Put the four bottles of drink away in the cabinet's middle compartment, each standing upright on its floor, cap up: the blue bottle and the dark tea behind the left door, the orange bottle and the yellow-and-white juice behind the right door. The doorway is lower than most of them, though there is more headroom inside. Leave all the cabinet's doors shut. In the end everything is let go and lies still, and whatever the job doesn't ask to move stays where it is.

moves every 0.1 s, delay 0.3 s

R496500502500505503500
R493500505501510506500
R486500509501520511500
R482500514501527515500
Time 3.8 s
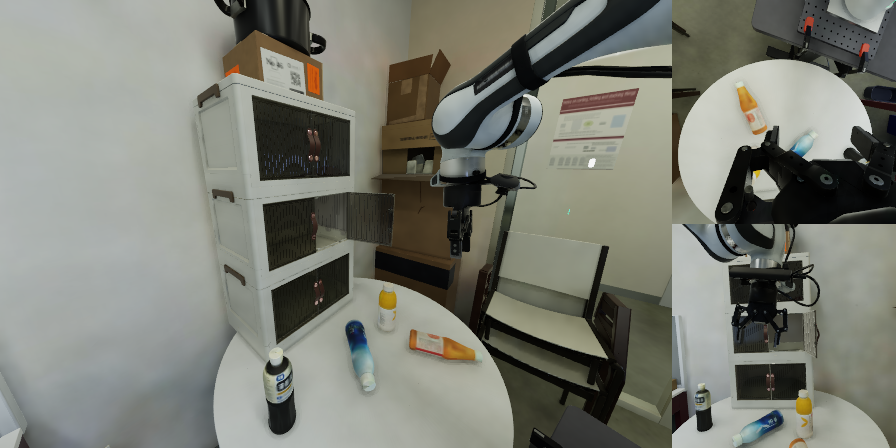C514 R573552364500598480432486428090e598458263

R478501519499535520500
R475501521497541522500
R474502523494544524500
R473502524492545524500
R473501524489545524500
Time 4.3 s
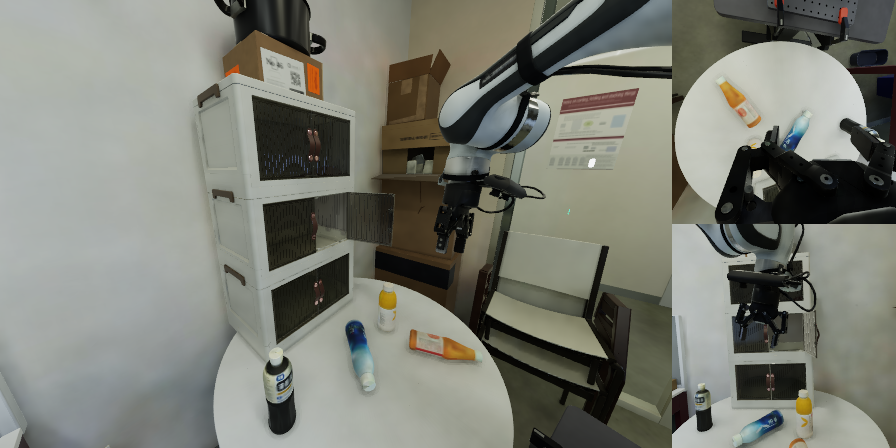C514 R565551368475595483417470452090e599458264

R473501523486545524500
R474501522483544524500
R475501522481543525500
R476501522479541525500
R476501522477540525500
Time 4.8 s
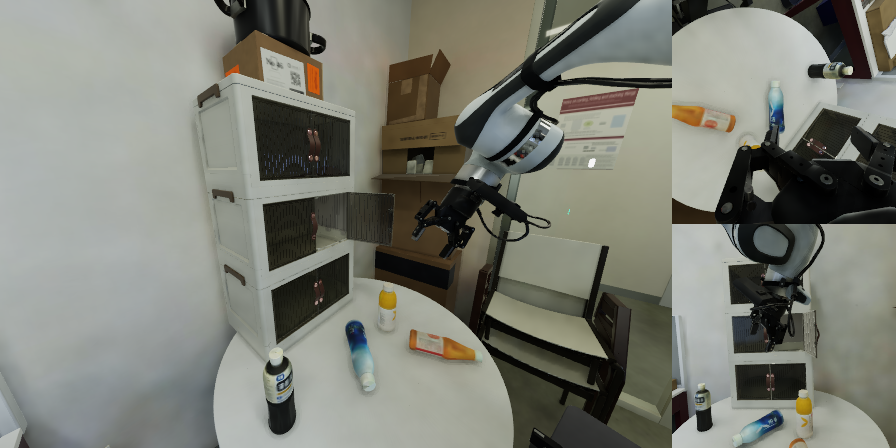C514 R554551376440580495420440506090e599458267

R477501522475538526500
R476500522473537527500
R477500521471534528500
R477501521470533529500
R476501521469530530500
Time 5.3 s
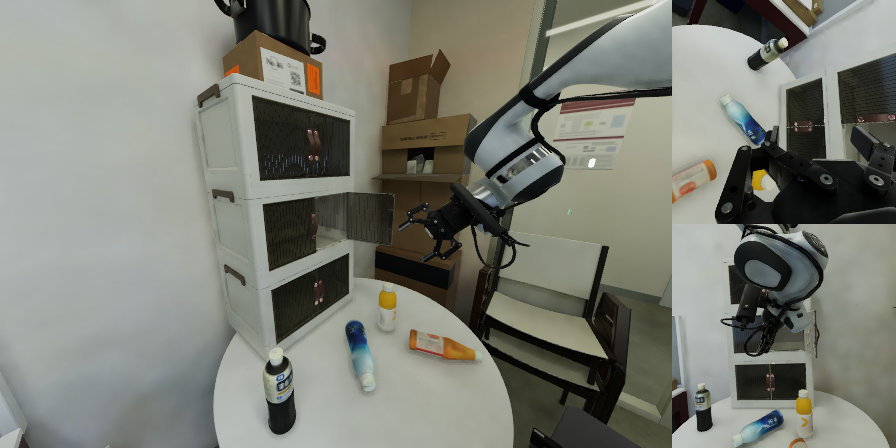C514 R544551383417555511460428557090e598459271

R475500520469528531500
R474499518469525533500
R475498518469523534500
R478498516472520532500
R480498515474517530500
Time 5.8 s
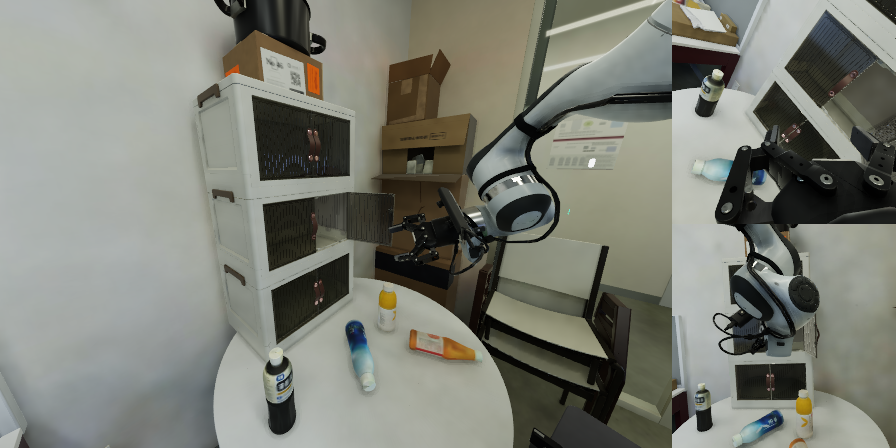C514 R534551391409528530513450586090e594460277

R483497513479514526500
R485497511482511522500
R489496508487508517500
R492496506490506514500
R495496504493504510500
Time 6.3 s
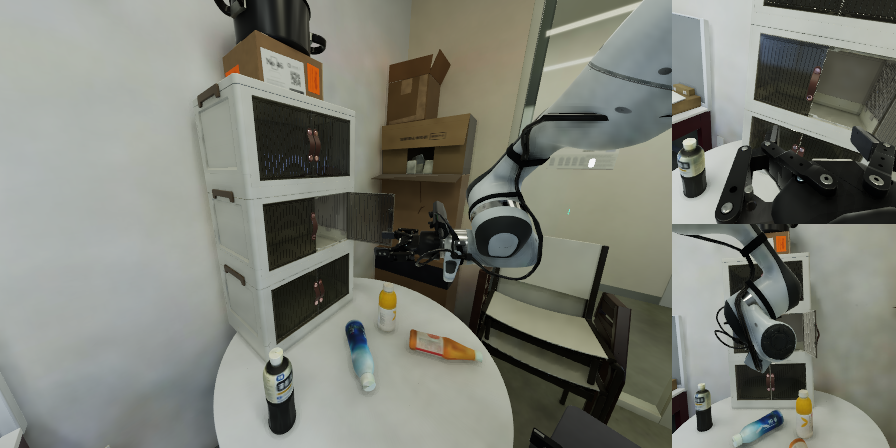C514 R527551396411507546544487589090e590461283

R498496502496502507500
R499496501497501504500
R499496501498501503500
R499496501499501503500
R499496501499501503500
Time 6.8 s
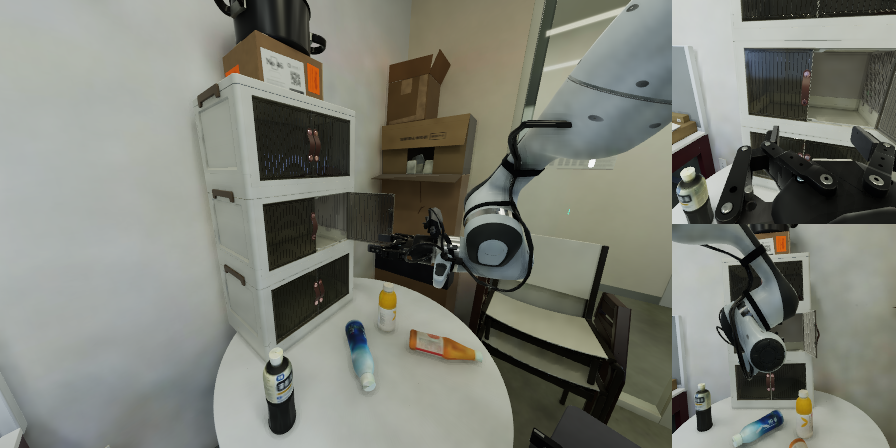C514 R525551398413502549549498587090e588462285

R499497500
R499498499
hold
hold
hold
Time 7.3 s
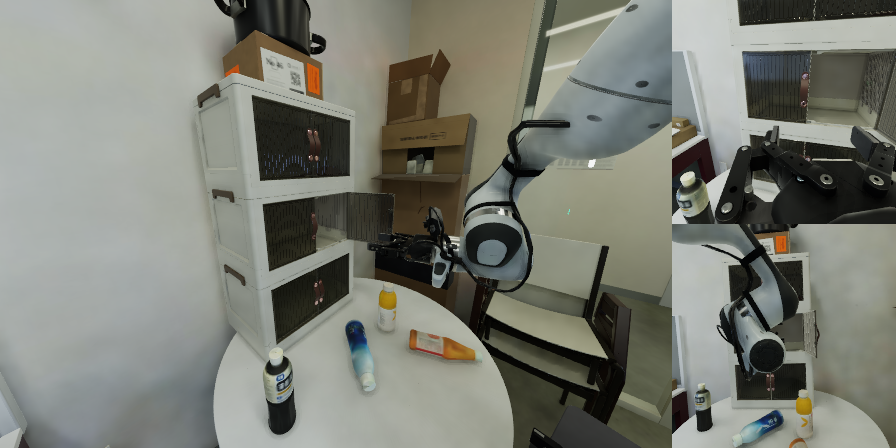C514 R525550398413501550550500587090e588462285

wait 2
R492499506500497500500
R484499512500495500500
R468499524500491499500
R454501535500487499500
R440504546500483498500
